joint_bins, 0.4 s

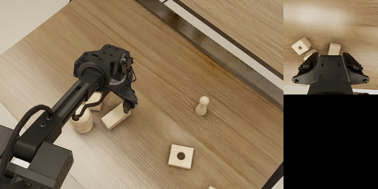R joints 22 11 19 1 61 18, 287 114 60, -1 0 -100, 6 -100 0, 50. Camera 85 -139 748, 32 29 -90, 67 -74 0

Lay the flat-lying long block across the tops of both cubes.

126 130 134 127 118 143 253
